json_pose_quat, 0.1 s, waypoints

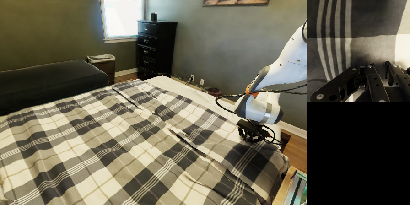R 317 -297 85, 0 1 -100, 100 1 0, 18. Camera 189 540 721, 65 -56 -52, -63 -77 4
{"arm": {"position": [0.317, -0.297, 0.085], "rotation": [0.003, -0.703, -0.711, -0.003], "gripper": 0.018}}

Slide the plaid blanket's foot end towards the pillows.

{"arm": {"position": [0.316, -0.261, 0.081], "rotation": [0.000, -0.706, -0.708, -0.004], "gripper": 0.000}}
